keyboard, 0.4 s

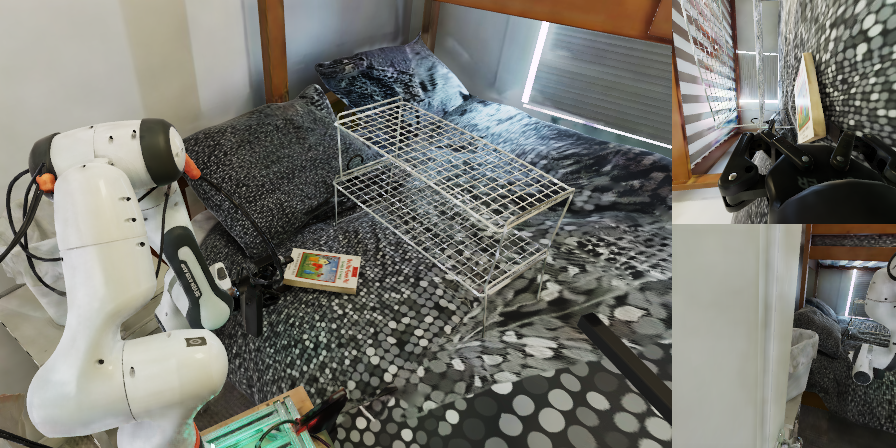R -114 868 915, 79 10 60, -8 99 -6, 88. Camera 923, 0 61 79, 100 0 0

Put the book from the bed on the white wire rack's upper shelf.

-
